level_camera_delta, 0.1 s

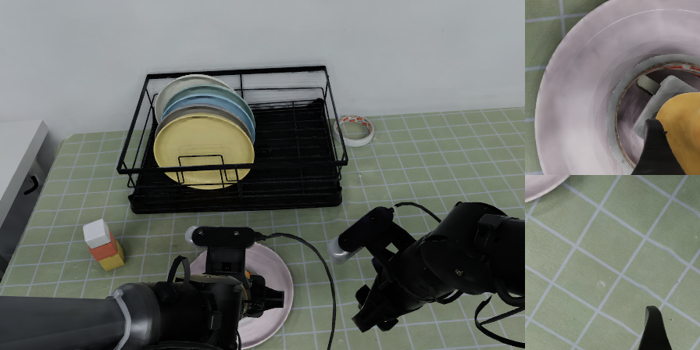R 141 510 214, -14 97 18, 80 0 60, 51. L -64 544 243, 2 88 48, 100 2 -7, 39. Camera 599, -3 75 66, 100 4 0

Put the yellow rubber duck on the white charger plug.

R500500500500500500499 L502505503499500498493
